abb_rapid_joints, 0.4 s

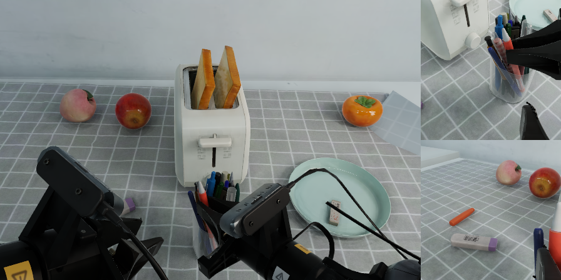R joints 47 109 -33 6 -63 -2, 319 17 122, 73 66 -18, 67 -75 -2, 10. L joints -42 57 -29 1 9 -2, 226 92 191, 61 -55 -57, -67 -74 0, 27. Camera 16 29 525, 74 -3 -67, -1 -100 3
T_ROB_R: MoveAbsJ [46.8,108.8,-32.9,6.0,-62.9,-2.3], vmax, fine, tool0;
T_ROB_R: g_MoveTo 9.7;
T_ROB_L: MoveAbsJ [-41.7,57.4,-28.7,0.6,8.9,-2.4], vmax, fine, tool0;
T_ROB_L: g_MoveTo 27.2;

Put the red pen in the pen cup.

T_ROB_R: MoveAbsJ [46.9,110.0,-32.4,6.1,-66.7,-1.9], vmax, fine, tool0;
T_ROB_R: g_MoveTo 5.7;
